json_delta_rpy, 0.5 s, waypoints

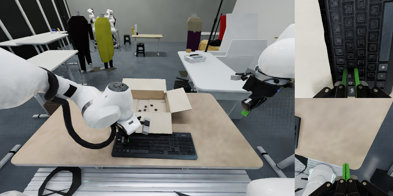R 314 -474 214, 0 0 -100, 34 -94 0, 0. L 293 80 28, 5 0 -100, -100 2 -5, 14. Camera -53 -23 574, 79 -1 -61, 0 -100 2

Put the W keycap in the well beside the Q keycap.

{"right": {"position": {"x": 0.0, "y": 0.2, "z": -0.1}, "rotation": {"roll": 0.1, "pitch": 0.0, "yaw": 0.0}}, "left": {"position": {"x": 0.4, "y": -0.1, "z": 4.8}, "rotation": {"roll": 0.0, "pitch": 0.0, "yaw": -0.1}, "grip": 0.33}}
